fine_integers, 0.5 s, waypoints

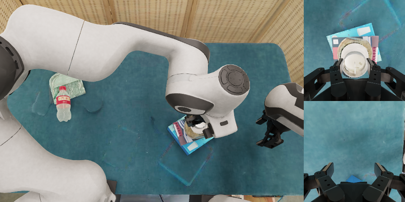R 299 -338 124, -18 18 -97, -97 12 20, 80. L 300 -111 166, 1 -1 -100, -43 90 -1, 46. Camera 79 35 871, 36 4 -93, 14 -99 1
29901,-33825,12359,20416,-23380,-3980,8027,29959,-11122,16638,-6846,30546,-196,4568

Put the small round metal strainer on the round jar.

29878,-33815,12364,20431,-23384,-3981,8039,30482,-11135,15439,-7157,30665,-18,2113
